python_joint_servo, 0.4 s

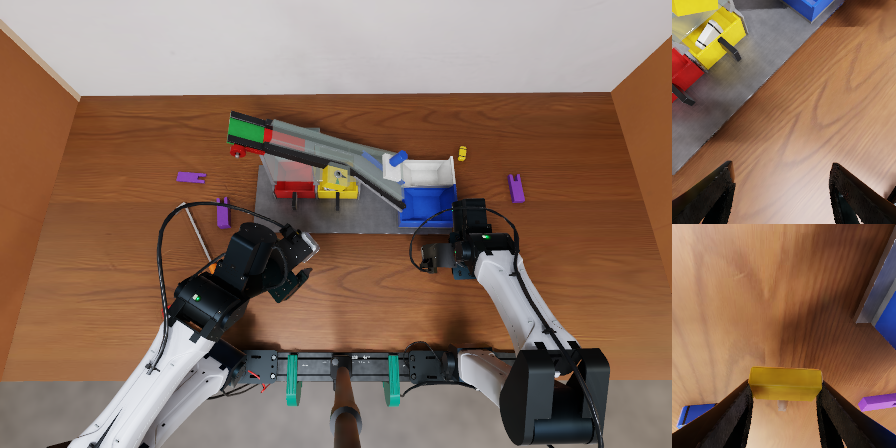R joints 2 79 43 -44 16 -91, 245 -288 77, 18 -27 -95, 98 5 17, 39. L joints -30 54 49 -48 11 17, 206 91 201, 41 -46 -79, -76 -64 -2, 58. Camera 49 9 891, 32 1 -95, 0 -100 -1
right.servo_j([0.031, 1.372, 0.750, -0.771, 0.273, -1.594])
right.gripper.move(0.039)
left.servo_j([-0.523, 0.945, 0.854, -0.844, 0.198, 0.288])
left.gripper.move(0.058)

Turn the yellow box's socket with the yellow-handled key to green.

right.servo_j([-0.010, 1.272, 0.823, -0.769, 0.009, -1.442])
right.gripper.move(0.000)
left.servo_j([-0.495, 0.944, 0.853, -0.856, 0.240, 0.319])
